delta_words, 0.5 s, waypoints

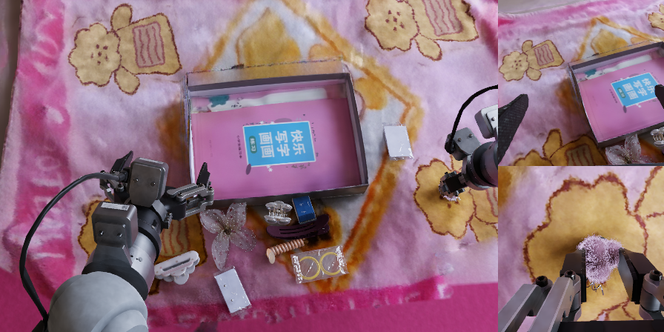R 360 1046 383, -5 99 15, 93 0 37, 28. L -112 800 338, 13 56 82, 99 0 -16, 100. Camera 1064, 0 93 38, 100 0 0

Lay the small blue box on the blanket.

R left 1 up 26 tipaway 0 open 23
